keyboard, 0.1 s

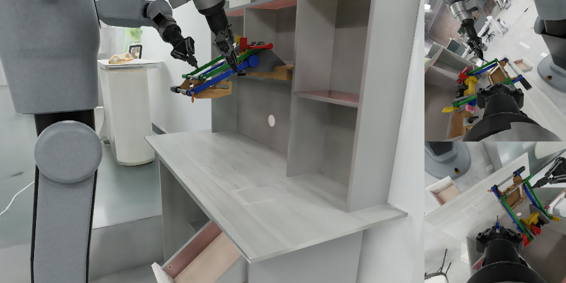R 63 54 901, 35 83 43, 10 -49 86, 12. L -51 65 1090, 50 61 -62, -77 64 1, 0. Camera 410, 0 28 96, 100 0 0

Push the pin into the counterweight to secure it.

R> d2 r13 w5 k1 q3 l3 x12
